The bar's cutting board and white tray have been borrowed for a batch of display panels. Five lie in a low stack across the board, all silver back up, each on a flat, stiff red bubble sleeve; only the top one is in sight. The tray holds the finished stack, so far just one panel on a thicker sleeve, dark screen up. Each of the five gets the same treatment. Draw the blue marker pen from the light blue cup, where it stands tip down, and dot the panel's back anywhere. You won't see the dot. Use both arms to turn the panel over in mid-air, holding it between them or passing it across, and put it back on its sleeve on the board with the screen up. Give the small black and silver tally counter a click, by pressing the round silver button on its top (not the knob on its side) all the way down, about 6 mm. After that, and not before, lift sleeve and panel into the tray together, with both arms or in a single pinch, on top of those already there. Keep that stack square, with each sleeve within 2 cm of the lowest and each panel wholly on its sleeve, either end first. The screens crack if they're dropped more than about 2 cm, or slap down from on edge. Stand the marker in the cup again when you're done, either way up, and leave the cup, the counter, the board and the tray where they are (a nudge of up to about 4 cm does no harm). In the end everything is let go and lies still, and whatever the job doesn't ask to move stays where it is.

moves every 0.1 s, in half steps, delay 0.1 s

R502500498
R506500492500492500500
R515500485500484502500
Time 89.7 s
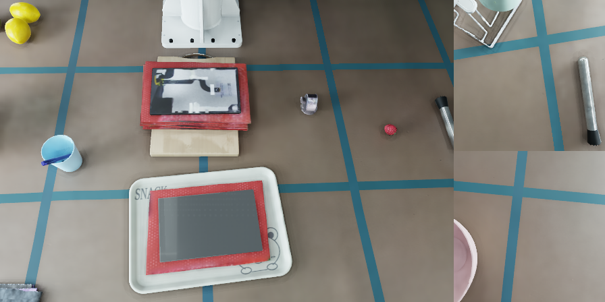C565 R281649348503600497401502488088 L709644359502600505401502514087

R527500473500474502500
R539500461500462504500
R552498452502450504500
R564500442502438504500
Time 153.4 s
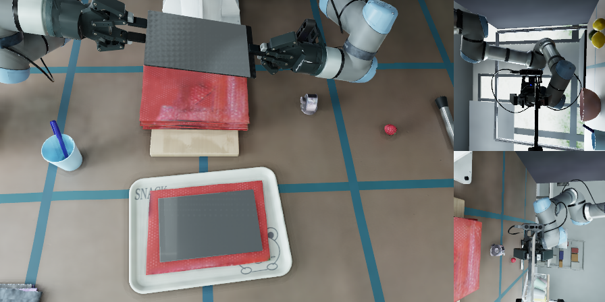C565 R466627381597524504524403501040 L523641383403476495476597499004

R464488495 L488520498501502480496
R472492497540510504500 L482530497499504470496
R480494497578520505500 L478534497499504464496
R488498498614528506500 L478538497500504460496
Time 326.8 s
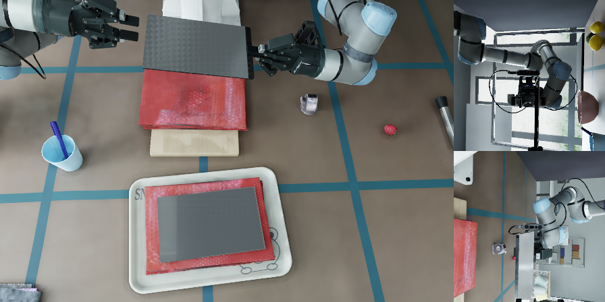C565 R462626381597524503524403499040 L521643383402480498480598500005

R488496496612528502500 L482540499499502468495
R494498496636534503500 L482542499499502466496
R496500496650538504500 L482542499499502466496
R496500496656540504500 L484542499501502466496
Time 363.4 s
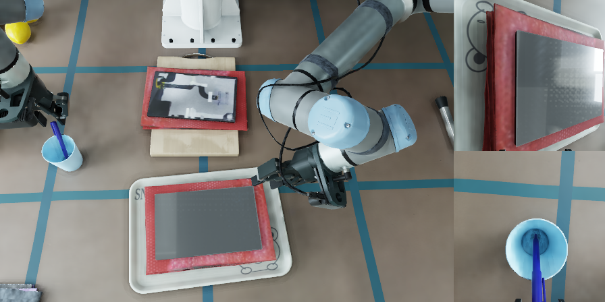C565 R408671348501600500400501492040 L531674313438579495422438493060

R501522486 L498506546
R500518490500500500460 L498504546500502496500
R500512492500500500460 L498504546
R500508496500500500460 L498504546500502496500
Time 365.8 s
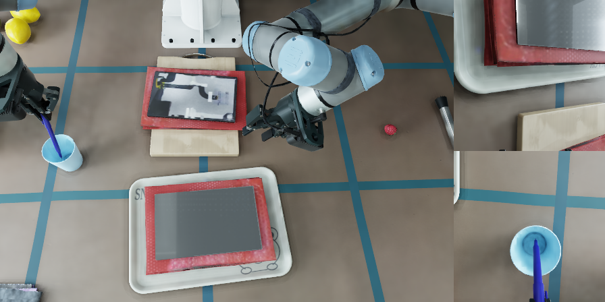C565 R408658346500600501400500492012 L527676346445583498417445498060

R500464500 L499504532500502496500
R498466500 L501504530
R498468498 L501504530
R498468498 L501504528
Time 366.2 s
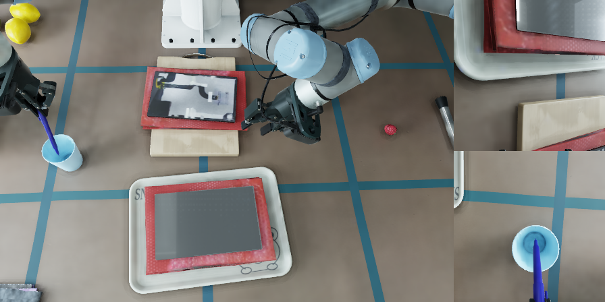C565 R408654346500600501400500492012 L527677350446584498416446498060

R500468498 L501504528
R500470498 L501504526500502498500
R500472498 L499504524
R500474500 L499502522
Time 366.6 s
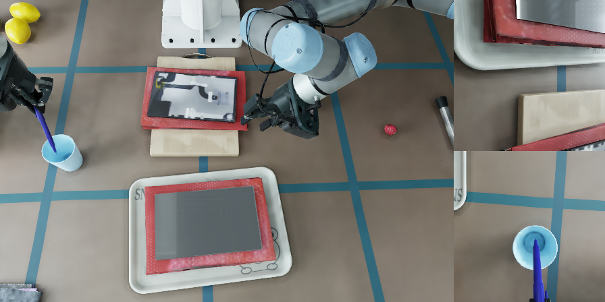C565 R408651346500600501400500492012 L527677353446584499416446498060

R498476500 L501502520
R498478500 L501502518
R498480498 L501502516498500498500
R500482498 L501502514
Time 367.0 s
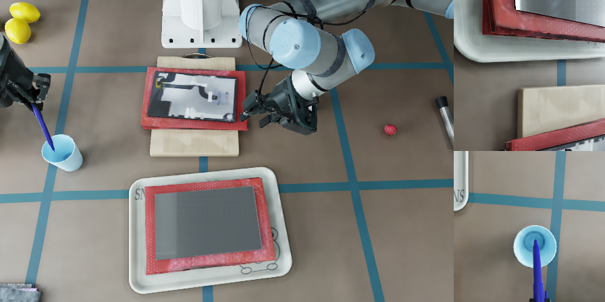C565 R408649346500600501400500492012 L526677356446584499416446499060

R500484498 L501504514
R500486498 L502502512
R500486500 L502502508
R500486500 L502502506
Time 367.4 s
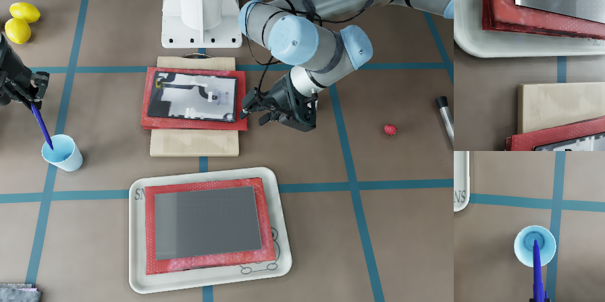C565 R408648346500600501400500492012 L526677357447585498415447499060

R500486500 L502502502
R498486498
R498488498
R498488498
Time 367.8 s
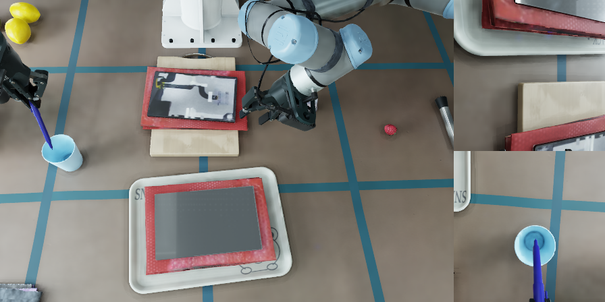C565 R408646346500600501400500492012 L526677357447585498415447499060

R500488498
R500488500
R500488500
R500488500
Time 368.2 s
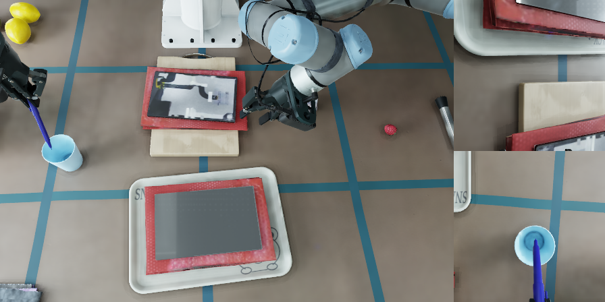C565 R408646346500600501400500492012 L527677357447585498415447499060

R498488500
R498490498
R498490498
R500492498
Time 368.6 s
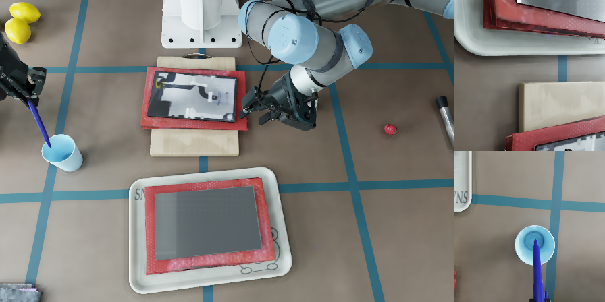C565 R408645346500600501400500492012 L527677357447585498415447499060

R500494498
R500496500
R500496500
R498496500
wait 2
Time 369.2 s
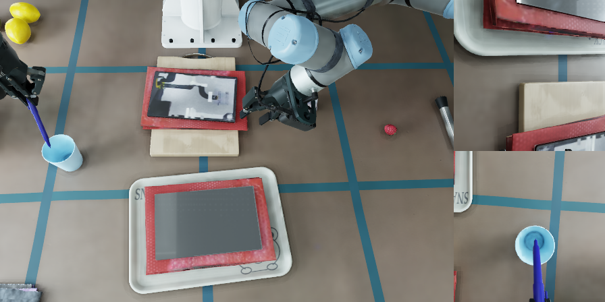C565 R408644346501600500400501492012 L527677357447585498415447499060

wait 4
R518508507
R563526526500500504490
R626550559
R696574601500502506490
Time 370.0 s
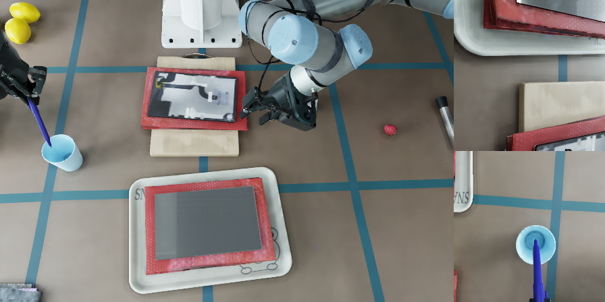C565 R411645348500600500400500492012 L527677357447585498415447499060

R673564591
R711572628
R734570661500504500490
R691556637
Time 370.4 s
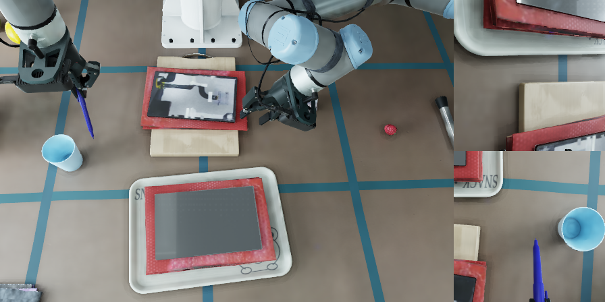C565 R435654360498600500400498493012 L527677357447585498415447499060

R702550662500506498490
R686540663500506496490
R657530644500506496490
R612520606
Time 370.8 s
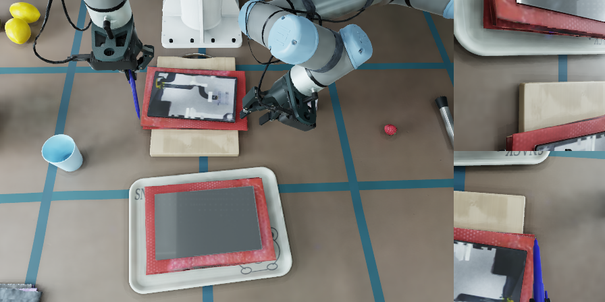C565 R458660379499600500400499495012 L527677357447585498415447499060

R569512569
R539506539
R519504521
R510502508
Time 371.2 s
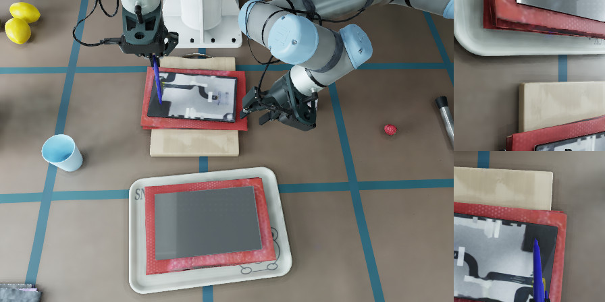C565 R467661388500600500400500496012 L527677357447585498415447499060

hold
R496500496
R494500494
R492500494
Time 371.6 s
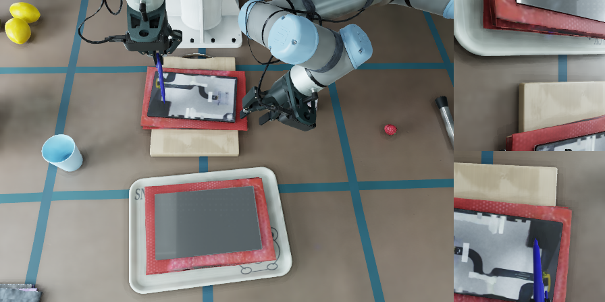C565 R468661389500600500400500496012 L527677357447585498415447499060

R492500494
R494500494
R496498496
hold
hold
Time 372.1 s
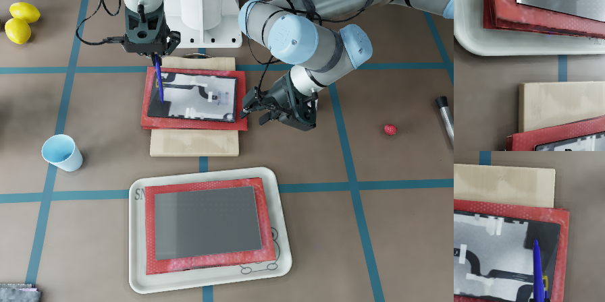C565 R467661388500600500400500496012 L527677357447585498415447499060

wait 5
R502508502
R502514502
R502520502
R500526500
R498528500
R498528500
